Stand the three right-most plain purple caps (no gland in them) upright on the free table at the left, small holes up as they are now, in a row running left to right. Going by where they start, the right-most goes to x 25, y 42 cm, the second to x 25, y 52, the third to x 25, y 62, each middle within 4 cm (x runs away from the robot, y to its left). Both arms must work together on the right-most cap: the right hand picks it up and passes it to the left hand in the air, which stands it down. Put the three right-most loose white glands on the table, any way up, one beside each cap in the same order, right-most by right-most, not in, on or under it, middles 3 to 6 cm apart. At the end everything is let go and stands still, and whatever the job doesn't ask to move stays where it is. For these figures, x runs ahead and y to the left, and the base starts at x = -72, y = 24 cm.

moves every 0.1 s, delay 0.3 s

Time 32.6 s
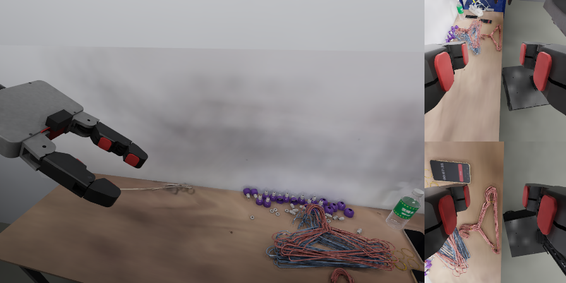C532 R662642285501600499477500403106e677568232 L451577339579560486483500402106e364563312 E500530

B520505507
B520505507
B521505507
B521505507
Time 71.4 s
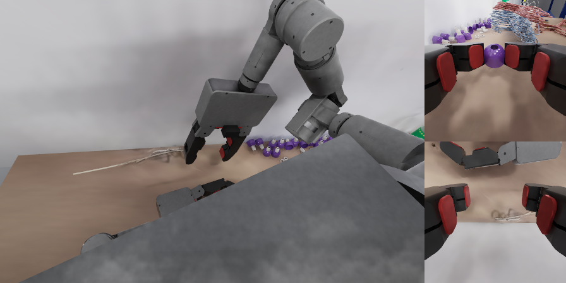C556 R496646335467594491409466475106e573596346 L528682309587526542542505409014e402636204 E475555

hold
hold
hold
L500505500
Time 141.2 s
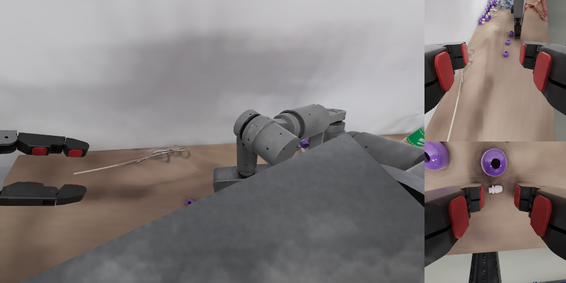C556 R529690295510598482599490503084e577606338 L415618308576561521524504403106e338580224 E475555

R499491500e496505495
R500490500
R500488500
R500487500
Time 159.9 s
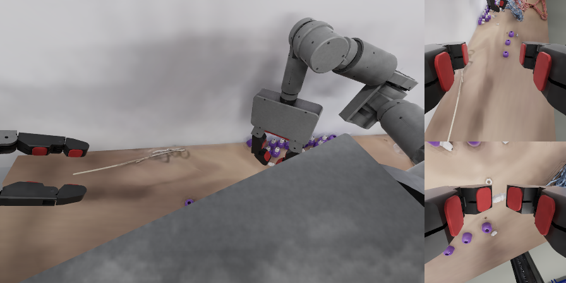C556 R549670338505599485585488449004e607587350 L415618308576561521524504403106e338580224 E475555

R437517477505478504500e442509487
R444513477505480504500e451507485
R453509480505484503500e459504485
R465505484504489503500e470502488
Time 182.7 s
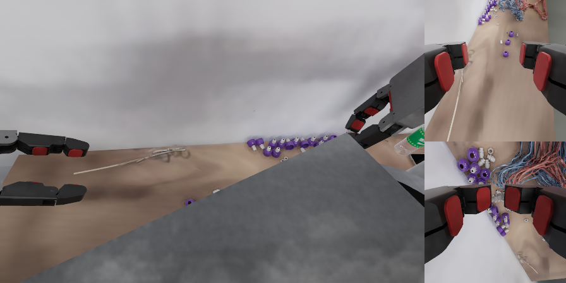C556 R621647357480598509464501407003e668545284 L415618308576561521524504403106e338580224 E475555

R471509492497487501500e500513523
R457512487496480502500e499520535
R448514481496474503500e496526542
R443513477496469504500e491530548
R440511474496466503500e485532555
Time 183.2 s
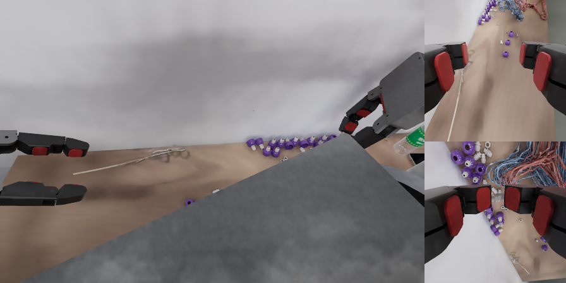C556 R614650355479598504475499403003e667548290 L415618308576561521524504403106e338580224 E475555

R440508472498463503500e477532558
R444505471500460503500e470533558
R449505468500460503500e463533556
R454501472501460503500e457528553
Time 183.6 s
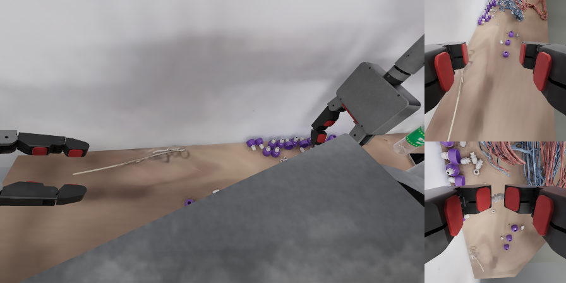C556 R590655345476596488521493402003e662560310 L415618308576561521524504403106e338580224 E475555

R459499476503461503500e452524548
R465498479504464502500e450520542
R470497482504467502500e451516535
R474496487505472502500e455512528
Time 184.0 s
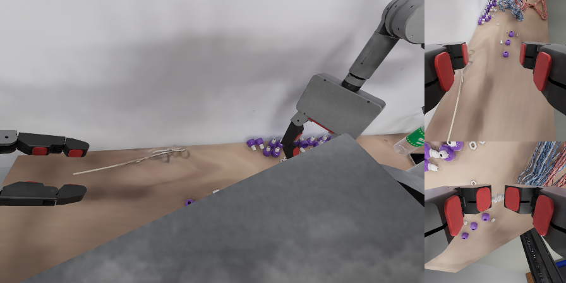C556 R567656331484596476576497435003e645573333 L415618308576561521524504403106e338580224 E475555

R480496490505477502500e462509520
R486497494503483501500e471506514
R492498497502490500500e482502508
R497499499501496500500e493501503
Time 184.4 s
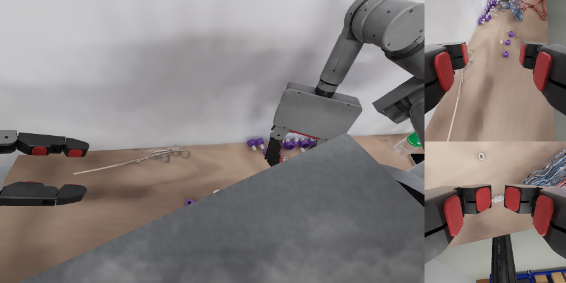C556 R557655325491597476596502472003e628579346 L415618308576561521524504403106e338580224 E475555

hold
hold
hold
hold
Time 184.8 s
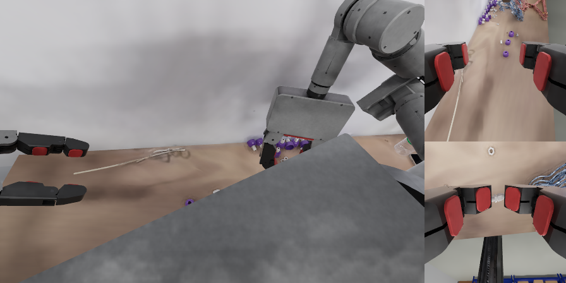C556 R555654324493597477598503481003e621580349 L415618308576561521524504403106e338580224 E475555

R496501501e497501501
R484504503499500501500e487505504
R468509506e473509507
R453514507499498501500e459512509
R442519507499497501500e446514508
R435524505500497500500e437516504
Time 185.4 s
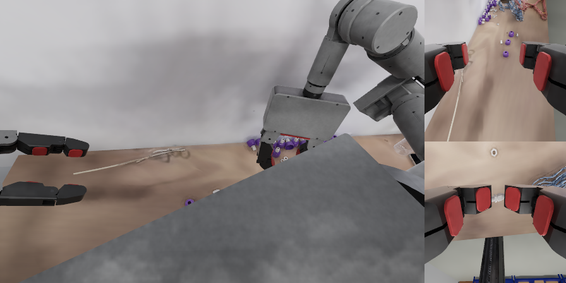C556 R549656326492597477598504480003e615582350 L415618309576561521524504403106e338580224 E475555

R431529501501497499500e430516498
R429533497503495498500e426515491
R430534493506494497500e424513483
R434532490508494497500e426511475
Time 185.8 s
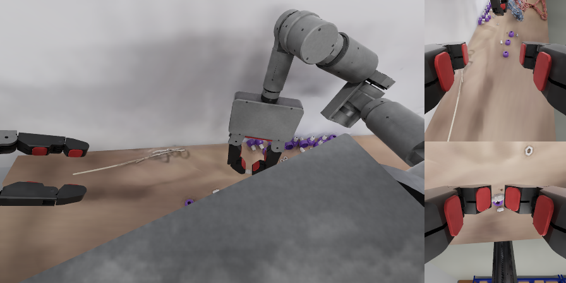C556 R523666328493597477599503484003e591588351 L415618308576561521524504403106e338580224 E475555

R438528488509493498500e432508469
R445523488509493498500e440504466
R452517489510493499500e449501466
R460511490509494500500e460500469
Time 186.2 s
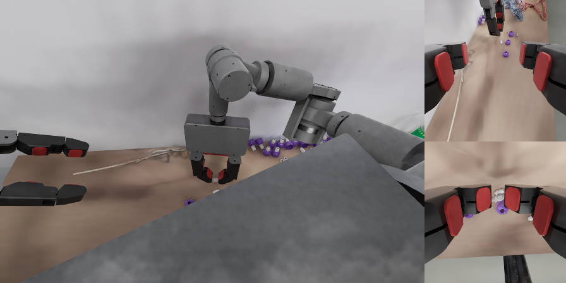C556 R495679325499599486600500493003e562592342 L415618308576561521524504403106e338580224 E475555

R471506491507495500500e471499476
R483503495504497500500e483498485
R493501498e493499494
hold
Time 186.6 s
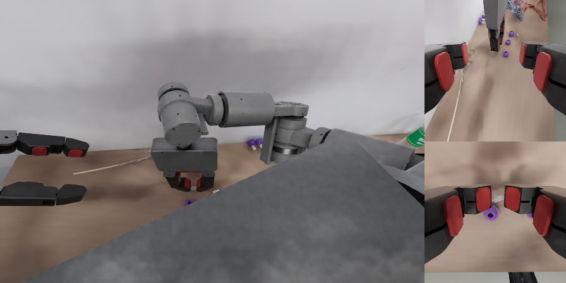C556 R478684320500600498600500502003e545593331 L415618308576561521524504403106e338580224 E475555

hold
hold
hold
R500505500
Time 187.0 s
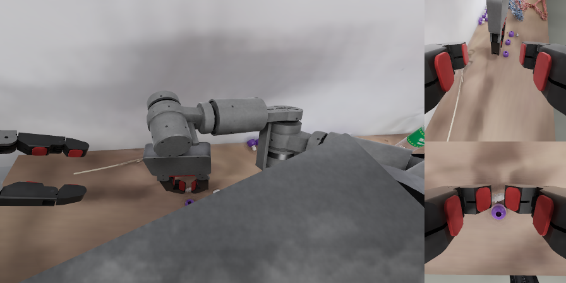C556 R476684320500600500600500502003e542593328 L415618308576561521524504403106e338580224 E475555

R500510501
R500512501
R500512501
R500510500
R500508500
R500506500
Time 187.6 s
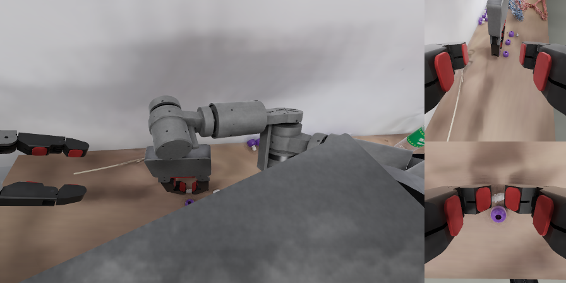C556 R477689320500600500600500503003e543594328 L415618308576561521524504403106e338580224 E475555

R500504500
R500501500500500500540
R500499500500500500540
R500499500500500500540
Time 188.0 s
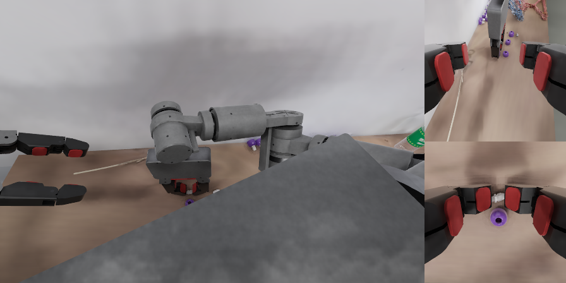C556 R477691320500600500600500503003e543596327 L415618308576561521524504403106e338580224 E475555

R500499500500500500540
R500497500500500500540
R500496500500500500526
R500495500500500500511
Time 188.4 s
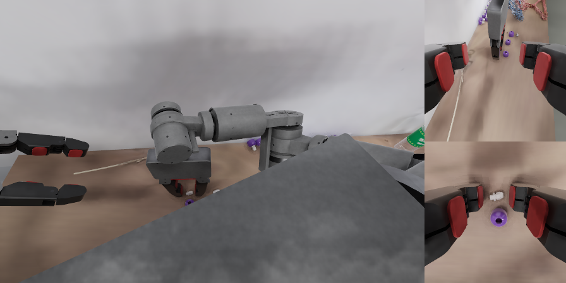C556 R477691320500600500600500503083e543596327 L415618308576561521524504403106e338580224 E475555

R500494500
R500491500e499492505
R500488500e498491505
R499486500
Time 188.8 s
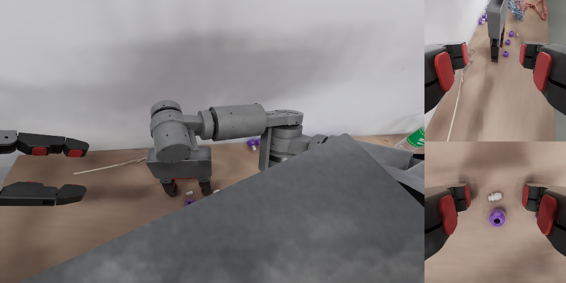C556 R477690321501600500600499503106e543595328 L415618308576561521524504403106e338580224 E475555

R500487500
R500487500
R500486500
R500491500
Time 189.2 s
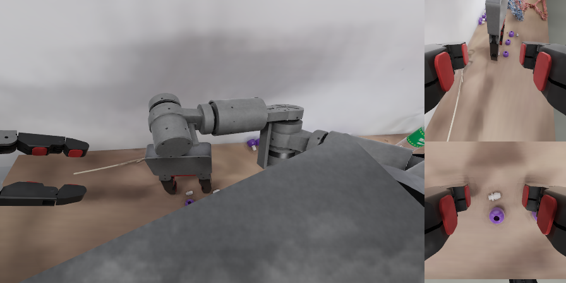C556 R478685322501600500600499502106e543592329 L415618308576561521524504403106e338580224 E475555

R500497500
hold
hold
R509496508e506500506
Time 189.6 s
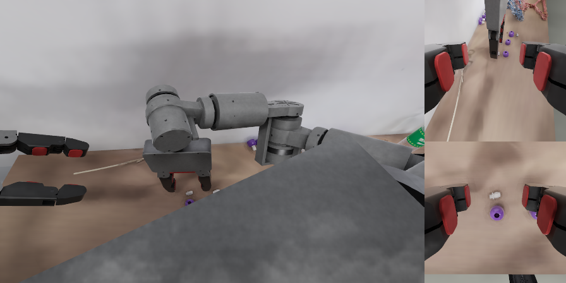C556 R477682322501600501600499502106e543590331 L415618308576561521524504403106e338580224 E475555

R531487530499501499500e524500522
R556475553e545497537
R571465565e558495542
R569464560501500501500e558493535
R549475540e541495521
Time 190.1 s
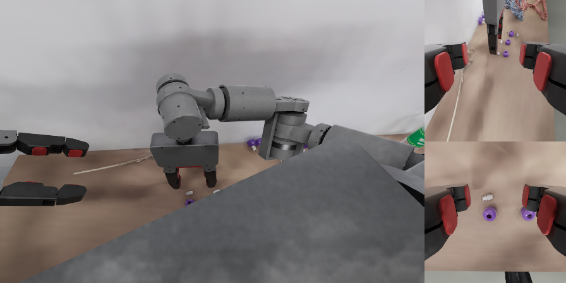C556 R489676332501600499600499502106e551590337 L415618308576561521524504403106e338580224 E475555

R521490517e517497508
R504498503
hold
hold
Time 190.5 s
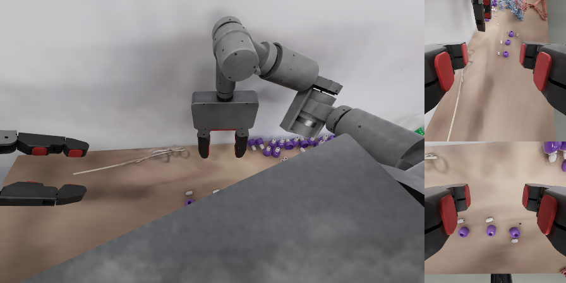C556 R509666350500600500600500500106e568588348 L415618309576561521524504403106e338580224 E475555

hold
hold
hold
hold
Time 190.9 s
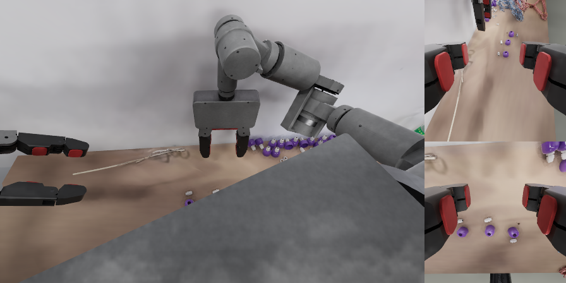C556 R509666350500600500600500501106e568588348 L415618308576561521524504403106e338580224 E475555

hold
hold
hold
hold
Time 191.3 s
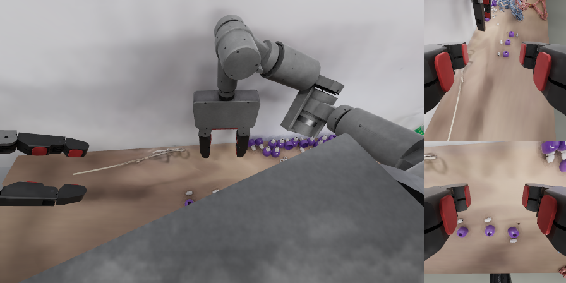C556 R509666350500600500600500501106e568588348 L415618308576561521524504403106e338580224 E475555

hold
hold
hold
hold
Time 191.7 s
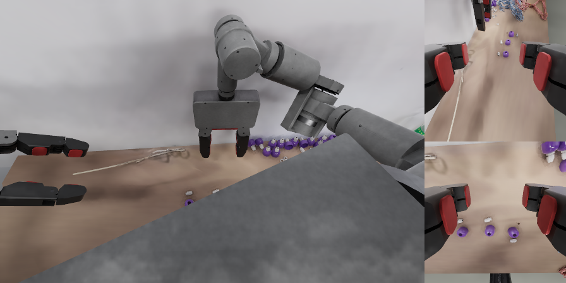C556 R509666350500600500600500501106e568588348 L415618308576561521524504403106e338580224 E475555

done
